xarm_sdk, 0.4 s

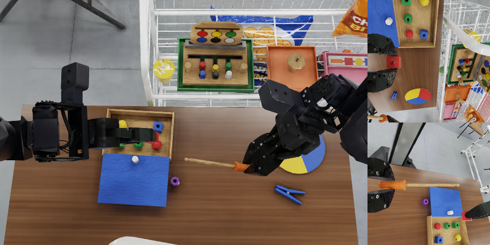R 331 -149 194, -33 56 -76, 93 7 -35, 16. L 400 59 185, 17 -62 -77, -9 -79 61, 22. Camera 148 -12 1070, 31 0 -95, -2 -100 0
right.set_servo_cartesian([330.8, -148.8, 193.7, -155.2, -33.4, 80.2])
right.set_gripper_position(144)
left.set_servo_cartesian([400.4, 59.1, 185.1, 141.5, -11.0, 2.0])
left.set_gripper_position(195)

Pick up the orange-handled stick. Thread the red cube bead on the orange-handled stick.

right.set_servo_cartesian([331.0, -148.9, 193.7, -155.2, -33.4, 80.2])
right.set_gripper_position(0)
left.set_servo_cartesian([367.0, 46.6, 226.7, 124.7, -8.9, 4.4])
left.set_gripper_position(0)
